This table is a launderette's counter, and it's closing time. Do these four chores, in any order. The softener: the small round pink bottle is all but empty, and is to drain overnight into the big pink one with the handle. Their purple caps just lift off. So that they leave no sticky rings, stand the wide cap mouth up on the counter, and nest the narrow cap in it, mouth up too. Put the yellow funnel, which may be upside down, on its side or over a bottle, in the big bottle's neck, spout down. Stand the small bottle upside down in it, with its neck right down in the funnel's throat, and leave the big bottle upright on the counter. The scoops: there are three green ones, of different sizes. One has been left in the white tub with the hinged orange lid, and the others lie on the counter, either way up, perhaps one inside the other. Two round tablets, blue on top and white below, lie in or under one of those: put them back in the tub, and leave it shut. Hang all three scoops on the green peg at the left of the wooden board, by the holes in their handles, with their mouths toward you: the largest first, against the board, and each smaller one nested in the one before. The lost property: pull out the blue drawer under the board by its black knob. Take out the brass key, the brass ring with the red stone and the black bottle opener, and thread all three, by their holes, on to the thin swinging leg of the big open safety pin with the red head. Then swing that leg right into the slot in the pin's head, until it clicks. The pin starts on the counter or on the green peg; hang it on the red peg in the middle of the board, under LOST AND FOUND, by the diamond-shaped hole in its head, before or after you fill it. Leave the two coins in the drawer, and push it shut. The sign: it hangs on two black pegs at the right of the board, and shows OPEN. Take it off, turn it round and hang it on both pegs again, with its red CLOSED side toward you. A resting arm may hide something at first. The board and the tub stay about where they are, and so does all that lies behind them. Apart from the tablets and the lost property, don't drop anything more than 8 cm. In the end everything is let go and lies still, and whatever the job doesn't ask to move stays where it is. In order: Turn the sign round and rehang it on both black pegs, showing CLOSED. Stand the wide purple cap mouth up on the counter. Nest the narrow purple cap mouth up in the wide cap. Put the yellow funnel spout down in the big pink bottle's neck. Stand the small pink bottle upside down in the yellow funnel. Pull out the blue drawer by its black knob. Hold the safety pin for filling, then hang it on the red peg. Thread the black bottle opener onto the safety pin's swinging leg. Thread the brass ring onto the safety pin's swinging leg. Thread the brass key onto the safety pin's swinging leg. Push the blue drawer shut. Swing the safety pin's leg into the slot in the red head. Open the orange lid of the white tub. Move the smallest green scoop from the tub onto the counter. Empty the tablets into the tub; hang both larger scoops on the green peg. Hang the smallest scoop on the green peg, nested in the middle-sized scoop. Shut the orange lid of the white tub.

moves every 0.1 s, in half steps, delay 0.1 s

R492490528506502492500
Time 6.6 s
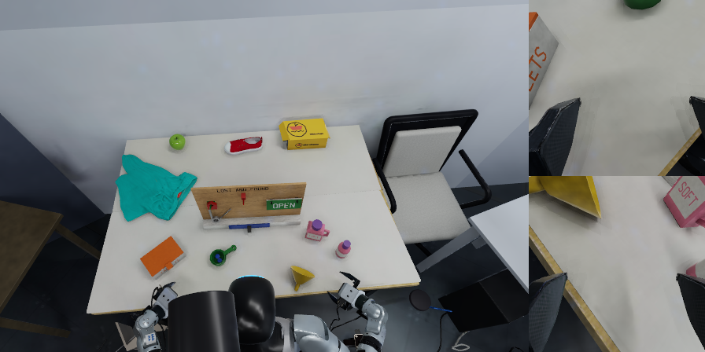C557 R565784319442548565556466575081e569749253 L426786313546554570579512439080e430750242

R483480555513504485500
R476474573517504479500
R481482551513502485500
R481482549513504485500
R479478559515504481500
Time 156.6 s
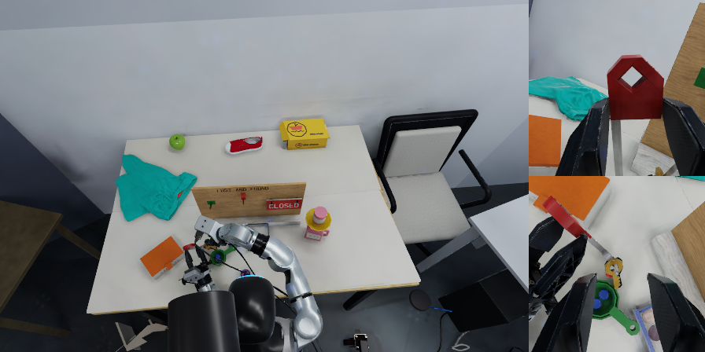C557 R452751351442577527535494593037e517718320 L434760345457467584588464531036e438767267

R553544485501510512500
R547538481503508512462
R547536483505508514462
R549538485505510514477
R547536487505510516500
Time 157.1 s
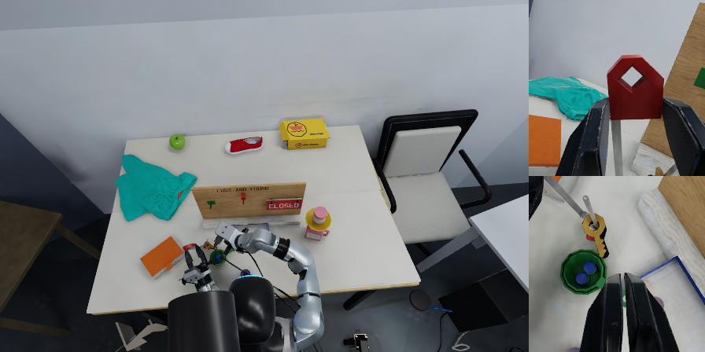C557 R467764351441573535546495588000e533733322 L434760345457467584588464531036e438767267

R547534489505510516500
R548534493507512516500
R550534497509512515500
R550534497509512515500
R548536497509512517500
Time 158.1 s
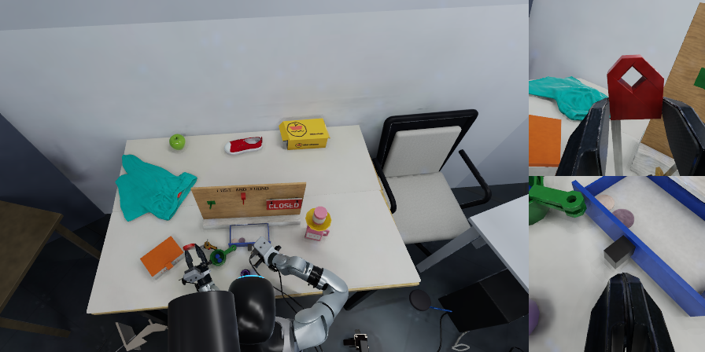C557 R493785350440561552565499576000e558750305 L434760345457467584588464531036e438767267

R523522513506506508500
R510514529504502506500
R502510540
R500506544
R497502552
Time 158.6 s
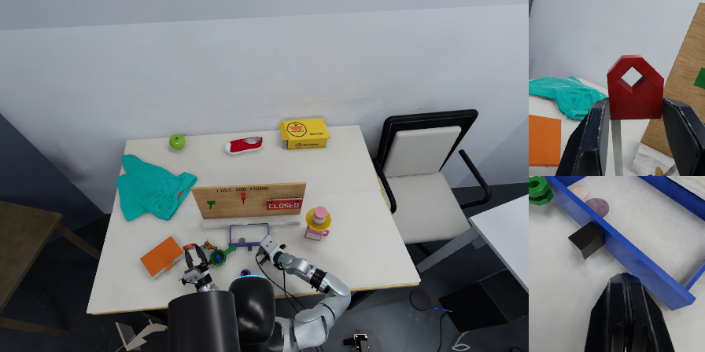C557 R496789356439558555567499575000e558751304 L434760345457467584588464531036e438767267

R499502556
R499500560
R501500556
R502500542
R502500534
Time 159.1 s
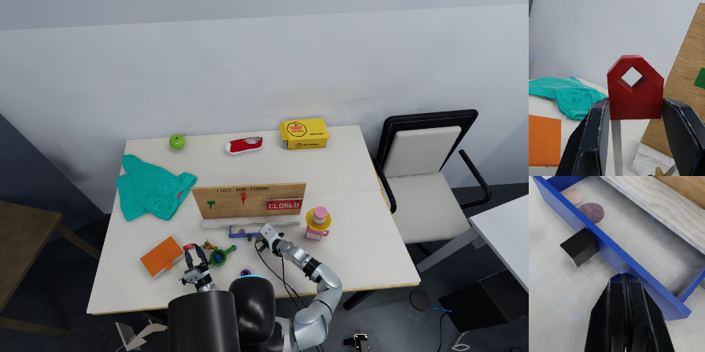C557 R495789368439558554566500575000e553750310 L434760345457467584588464531036e438767267

R500500528
R498498528
R499498524
R499498520
R499498518
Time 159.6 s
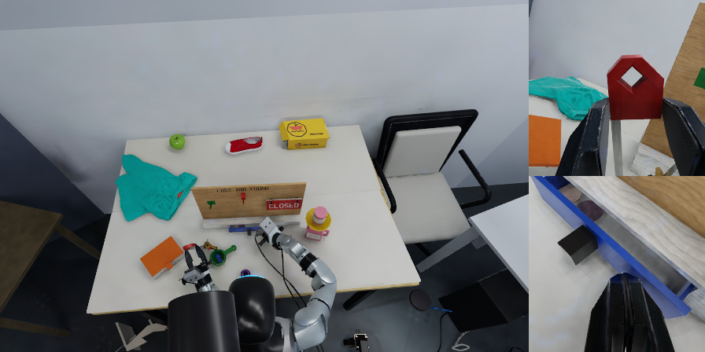C557 R495790373439559554566500575000e549749312 L434760345457467584588464531036e438767267

R499496518
R497496518
R497496514
R498496508
R498494502
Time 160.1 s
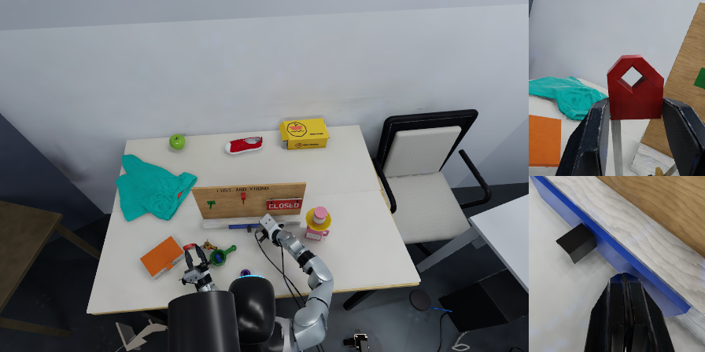C557 R495790376440559554567500575000e546748314 L434760345457467584588464531036e438767267

R496494500
R496494500
R496494500
R496494500
R498496500
hold
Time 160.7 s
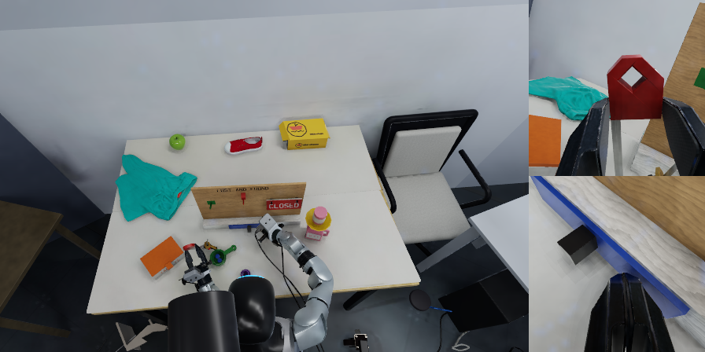C557 R495789376439558554566500575000e547748314 L434760345457467584588464531036e437767267

hold
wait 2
R517482485500502500530 L517490521496504506490
R534462470500502500530 L534482544491506510490
R540448462500502500521 L547478555487510511490
R517462473 L551478557485510513490
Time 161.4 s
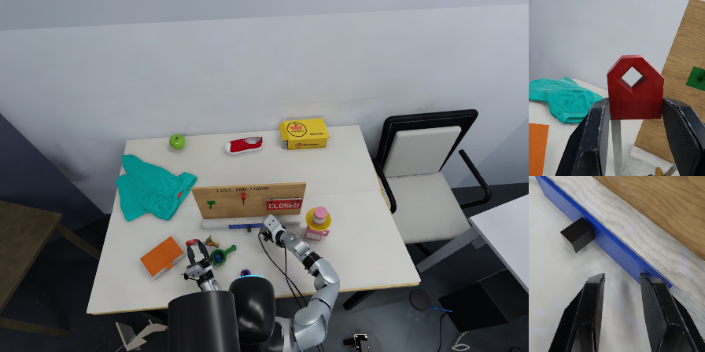C557 R501784373441558557568497573029e552747312 L439757351461468586590469529036e437767272

R495484480496496504500 L553480557481510513490
R492500492 L549480553483510513490
R498502496 L554480547481510513490
L560476543481512515490
L560474539481512515490
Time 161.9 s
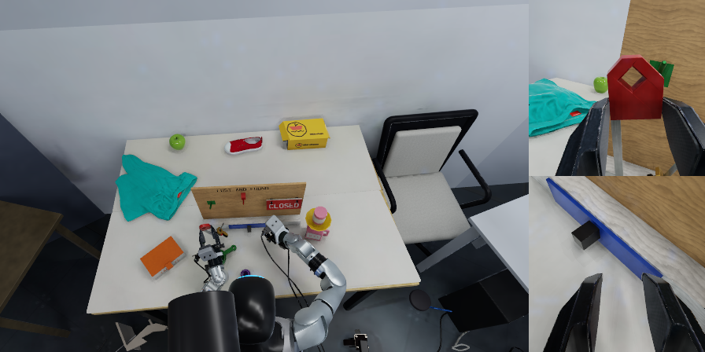C557 R501782371440558555567499574029e556745310 L449751362471474592595480525036e438766281

L562474533479512515490
L564472530477512517490
L561474523481512515490e520490543
L565476512479512515490e524490539
L566470504479512517490
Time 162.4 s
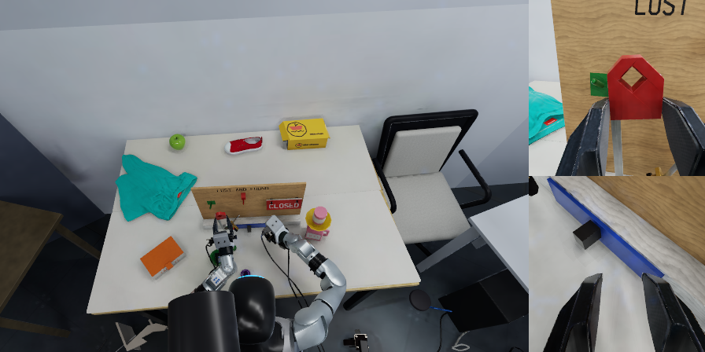C557 R501782371440558555567500574029e556745310 L465745369484486598599496516036e440762293

L556466499483510515490
L553476491483510515490
L549480485483510513490
L545478482487510511490
L537480486489508509490
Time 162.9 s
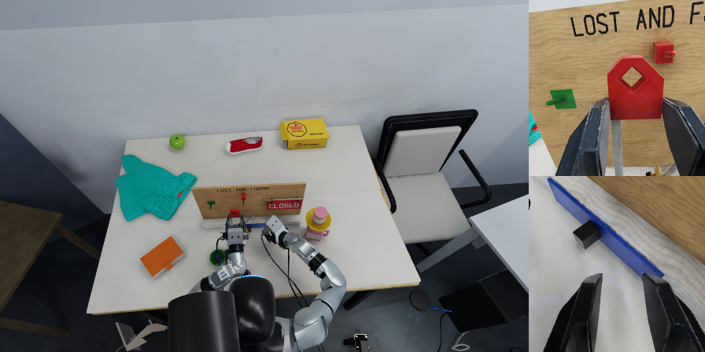C557 R501782371440558555567500574029e556745310 L477739367494496600599509507036e445760300

L527484489492504508490
L520490501494504506490
L511494511496502504490
L507496516
L509498519496502502490e516496509
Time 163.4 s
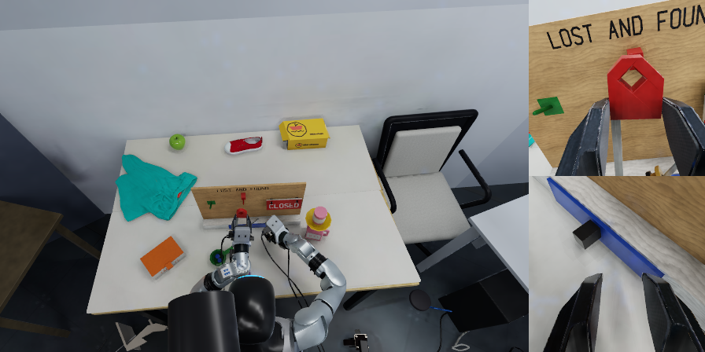C557 R501782371440558555567500574029e556745310 L482737367497501600599513503036e449758304

L509498519
L505494518500500504490
L499490514
L502492508
L500492504
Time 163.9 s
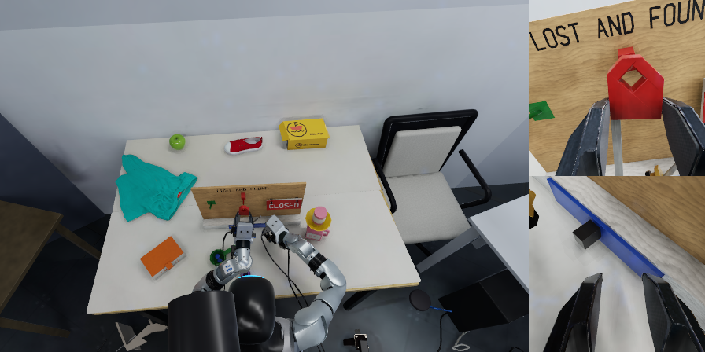C557 R501782371440558555567500574029e556745310 L483738369498503600599514501036e451757305

L500492504
L500492504
L500492504
L500492502
L500494500
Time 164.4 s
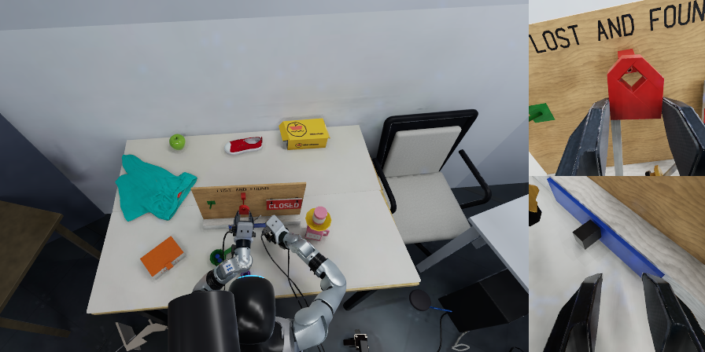C557 R501782371440558555567500574029e556745310 L483737370498502600599515502036e451757306

hold
hold
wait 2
L500502506498500500490
L497502510494500500490
L499506516
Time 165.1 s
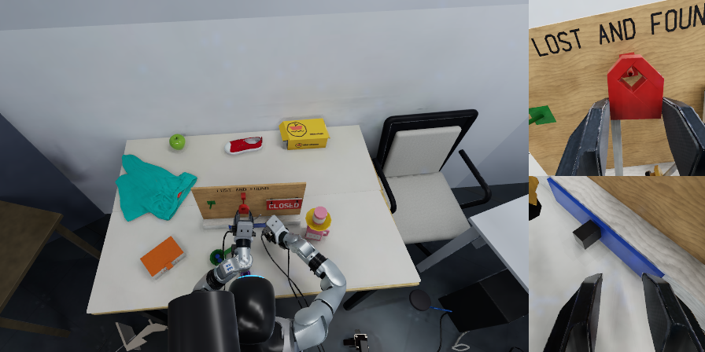C557 R501782371440558555567500574029e556745310 L483736370497502600599515503036e451756306

L501510516
L503512516
L501508518
L499506520504500500490
L499504520508500500490
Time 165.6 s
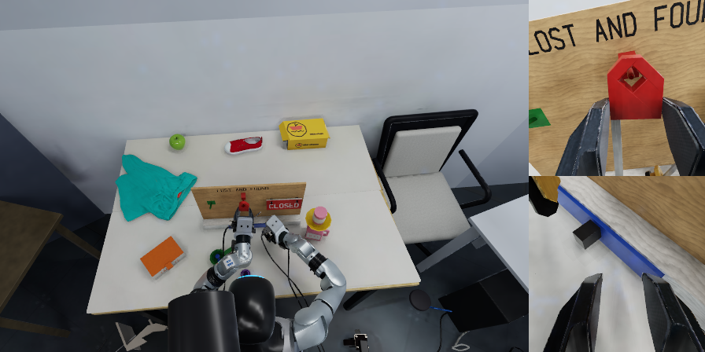C557 R501782371440558555567500574029e556745310 L483738374498504600599514502036e451755307

L499504518510500501490
L499504514508500500490
L497508512508500500490
L497510512510500503490
L497512514512500503490
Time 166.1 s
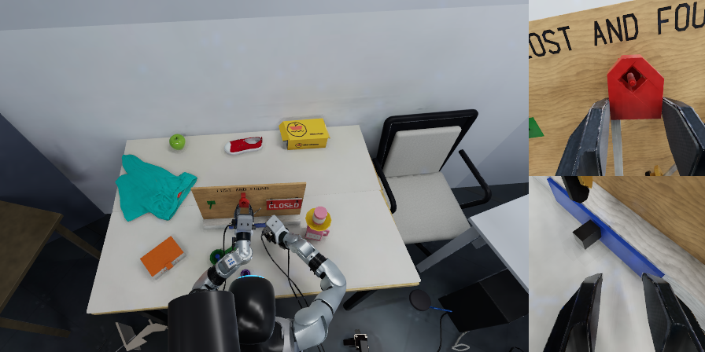C557 R501782371440558555567500574029e556745310 L483739377498498600599514503036e450756307

L499506510510500501490
L500504504
hold
hold
hold
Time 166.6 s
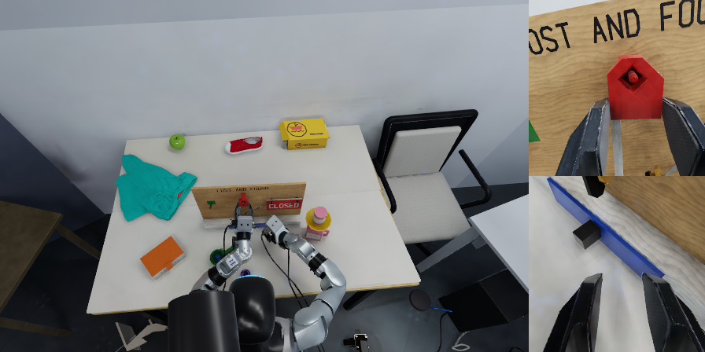C557 R501782371440558555567500574029e556745310 L483740379497493600599514503036e450756306

hold
hold
hold
hold
R513498473 L498500500500500502516
R525496445 L498500500500500502516
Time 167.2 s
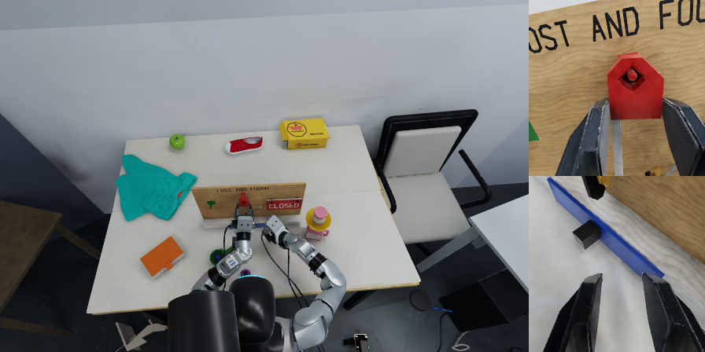C557 R502783370440558555567500574029e558745309 L483740379498493600599514503039e450756306

R528488427 L500500500498500500511
R509482448
R511482449 L502500494
R519484439504498500500 L501498488
R528484427 L501500482
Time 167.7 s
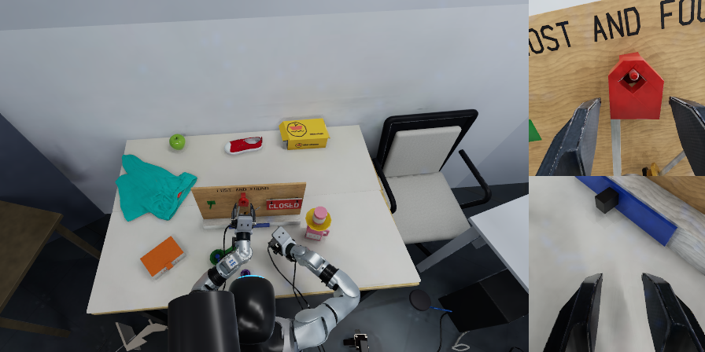C557 R510782356441560554568500574029e567744300 L483739378497493600599515504050e450757305

R511480449506496502500 L501504486
R497484476504498504500 L501506482
R494490496 L501506478
L507532482500502500530
L511550491502502498530
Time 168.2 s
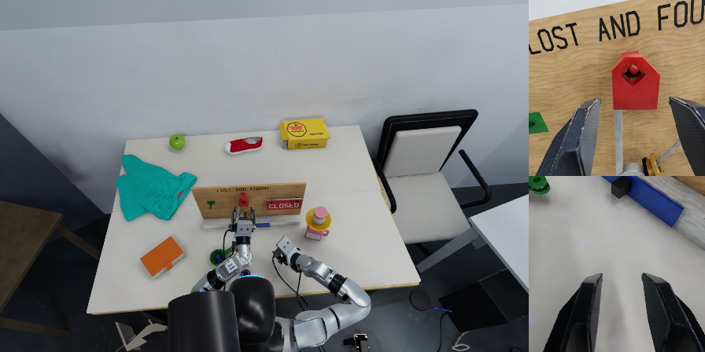C557 R511780350440558555567499574029e571741295 L483741374498494600599514503063e449758304

L510554499504500498517
L508532500
L506528500
L506528498502500500500
L506532498
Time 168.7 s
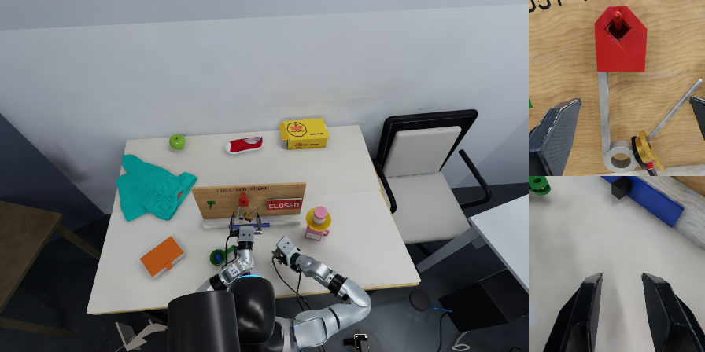C557 R511780349440558555567499574029e571741294 L484749374497492600599513504080e450761300

L506526498502500498500
L504524500
L504522500
L504520498
L506520498502500500500
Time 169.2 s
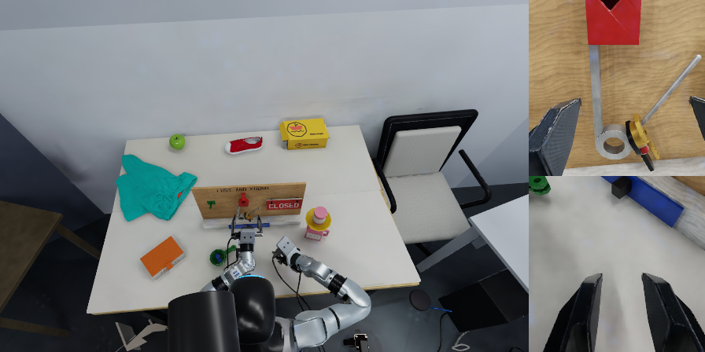C557 R511780349440558555567499574029e571741294 L485754374497490599599512504080e451763299

L504518498
L504512498
L502508498
L502506498
L502506498
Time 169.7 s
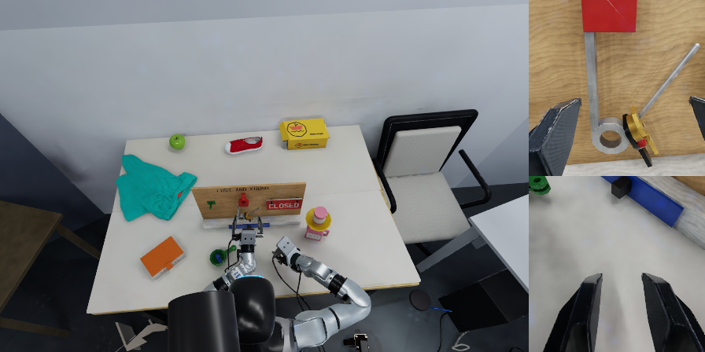C557 R511780349440558555567499574029e572741294 L485755374497489599599511504080e451763298

L502506498
L502506498
L502504498
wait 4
L497498516500502502500
L494496532
L492494544502504502500
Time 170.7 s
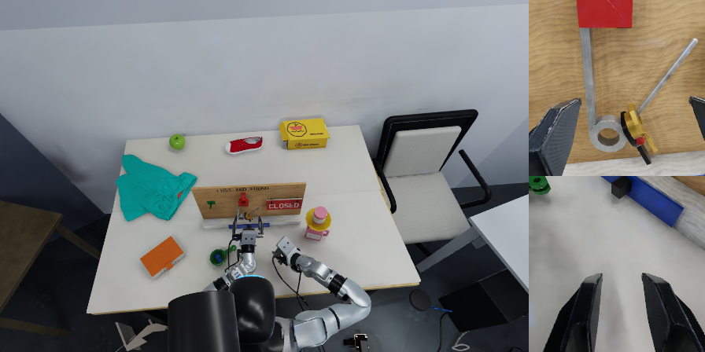C557 R511780349440558555567499574029e572741294 L486755375499489599599513503080e452763299

L490496545500504502500
L492498530
L493500516
L492494506500500498488
L490486503500498498488
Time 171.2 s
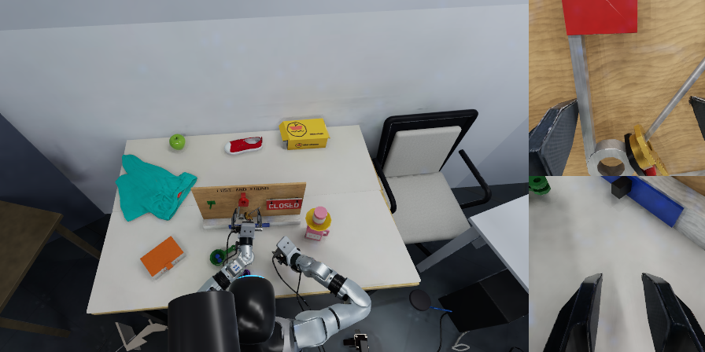C557 R511780349440558555567499574029e572741294 L485755381501489599599515501075e452761302

L488478503500500498481
L486472503500500496487
L486466503500500496482
L488460503502500496488
L490458503502500496486
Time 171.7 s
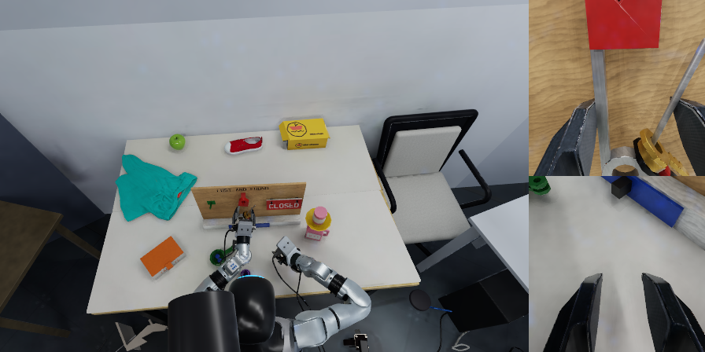C557 R511780349440558555567499574029e572741294 L482752381501490599599516501046e450760302

L490462503502500496491
L494472504502500496495
L496482504
L496488502500500498482
L496490502500500498482
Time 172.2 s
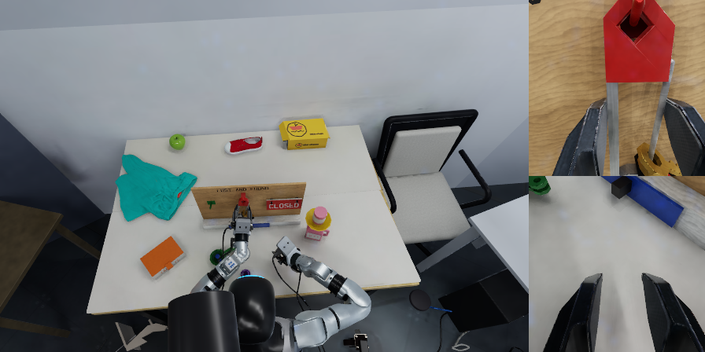C557 R511780349440558555567499574029e572741294 L481748381500489599599516502030e448759303

L500490502502500498490
L500490502502500496491
L500490502502500496491
L498494502
L498494502
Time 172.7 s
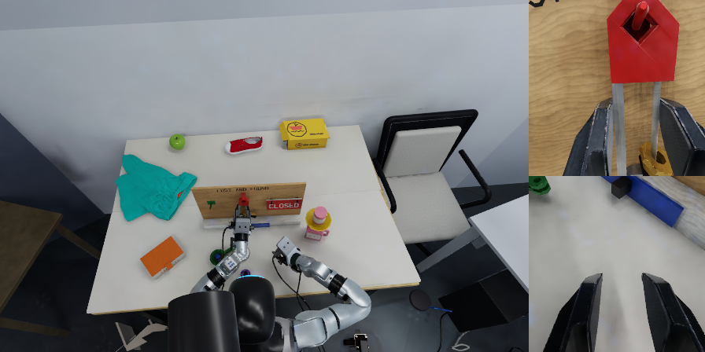C557 R511780349440558555567499574029e572741294 L481748381500489599599514501030e448758303

L498494502
L498496502
hold
hold
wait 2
L500500500500500502521
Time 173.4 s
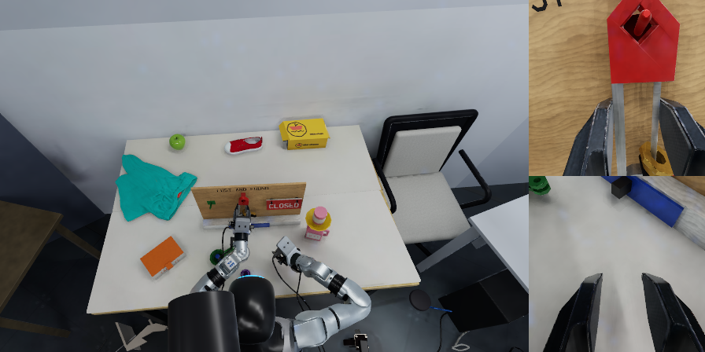C557 R511780349440558555567499574029e572741294 L481747382500489599599514501030e448758303

L500502500500500502521
L500504498498500502513
L500506498
L502506498
L502504498
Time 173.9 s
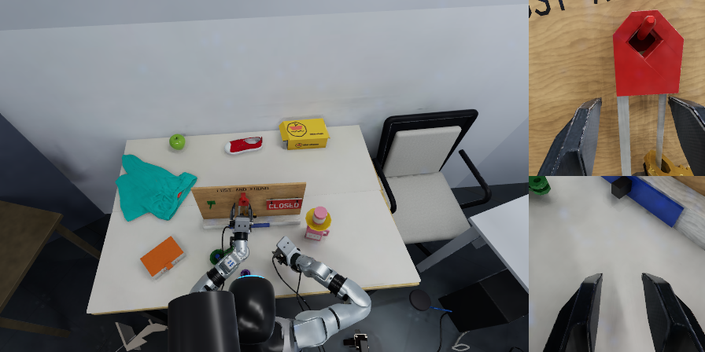C557 R511780349440558555567499574029e572741294 L480746382500488599599514502049e448758303

L502504498
L502508468
L501510440
L503502448
L491504453502498498500
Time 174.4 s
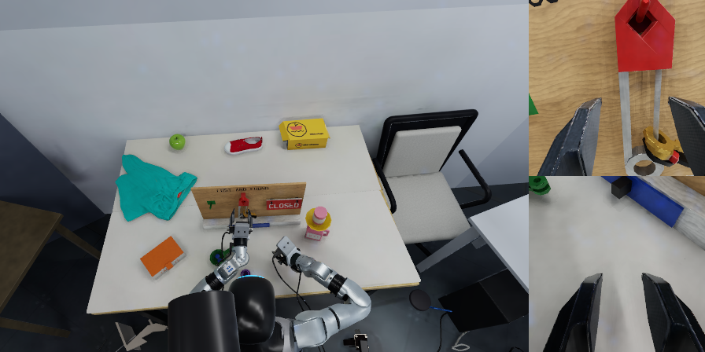C557 R511780349440558555567499574029e572741294 L480748375500490599599514502049e446761299

L471516448500492496500
L467520448498490496500
L460516454500486496500
L450522457498482496500
L440528457496480494500
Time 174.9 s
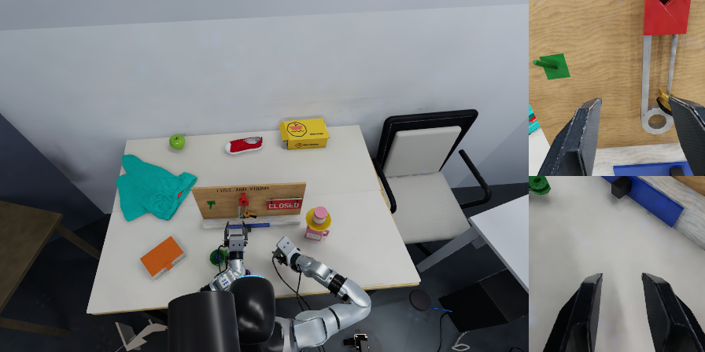C557 R511780349440558555567499574029e572741294 L472755364491494599599512510049e441764291

L461512472500486494500
L459512472500486494460
L450520465498482494460
L436530456496480494465
L457514472500486496484e496508458
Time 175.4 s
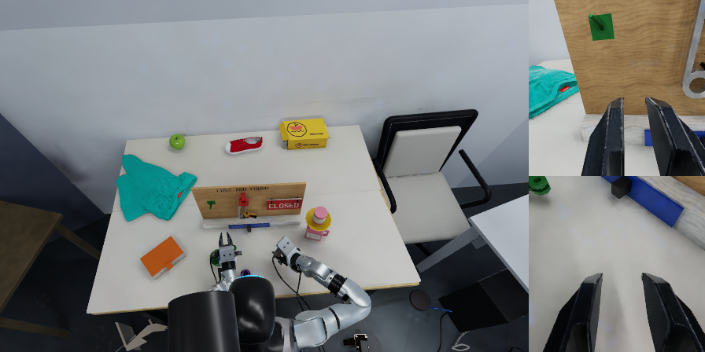C557 R511780349440558555567499574029e572741294 L461761356478499598597508522001e438766281

L457514472500486496500e498508458
L450520465498482496500
L438530457496480496500
L459516472500486496500
L457518472500486496500
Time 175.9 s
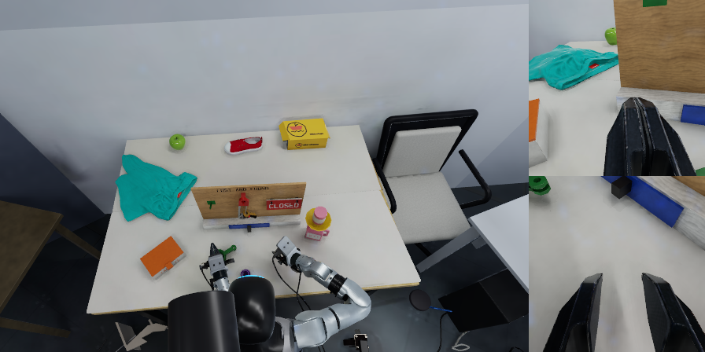C557 R511780349440558555567499574029e572741294 L451766349466503594594505534000e436766271

L450524463498482496500
L436536454494478496500
L458522470498486498500
L456522470496486498500
L448530463494482496500
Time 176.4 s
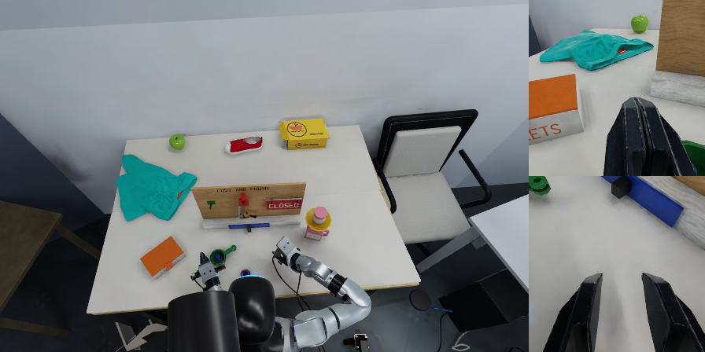C557 R511780349440558555567499574029e572741294 L441771342456506589590501544000e434765263

L436540454492478494500
L456530468494486496500
L456528468494486496500
L450534461494484496500
L444540457492482494500
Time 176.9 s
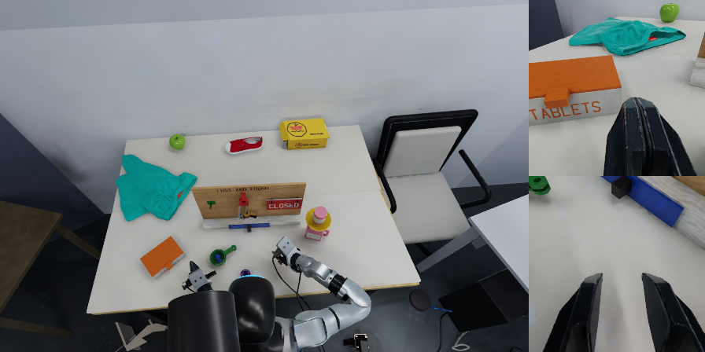C557 R511780349440558555567499574029e572741294 L430777335445511582583500556000e434763258

L456530466494486496500
L461524478494488498500e507498480
L463524484494490498500e507500486
L465524486494492498500
L469522486494494500500
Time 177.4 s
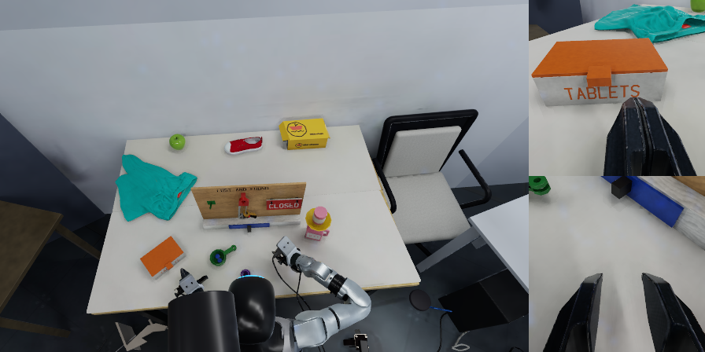C557 R511780349440558555567499574029e572741294 L422782331438515577578498563000e434762254

L475520487494494500500
L477518487494494500500
L481516489494496500500
L481516489496496500500
L481516489496496500500
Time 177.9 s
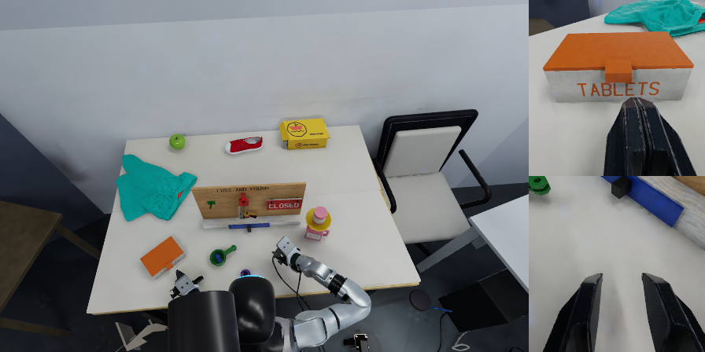C557 R511780349440558555567499574029e572741294 L418784330436516575576498565000e434762254

L483514487496496500500
L491512489
L495510490
L495510490
L494508492
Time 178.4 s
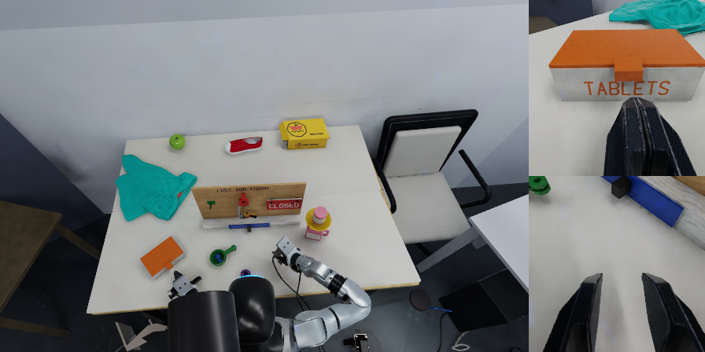C557 R511780349440558555567499574029e572741294 L416785330435517574575498566000e434762254

L496508492
L496506494
L498504494
L498504496
hold
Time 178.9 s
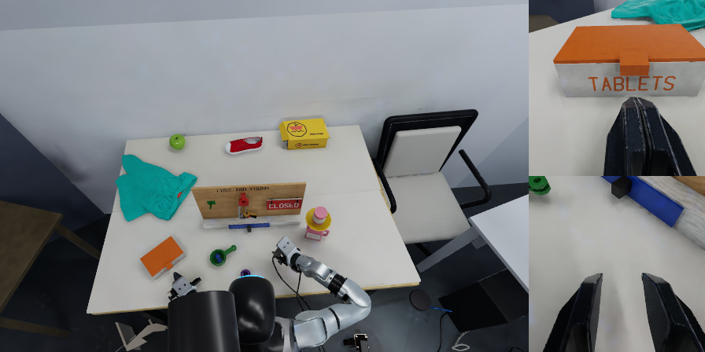C557 R511780349440558555567499574029e572741294 L415786329434518573574499567000e434762253

hold
hold
hold
L491502514
L481504525
L472506531
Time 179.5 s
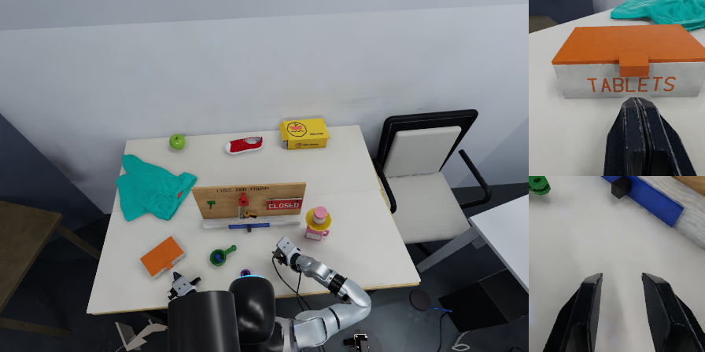C557 R511780349440558555567499574029e572741294 L414786331435517574575499566000e433762254

L473510527
L481488515
L490468505
L487436515
L478418529
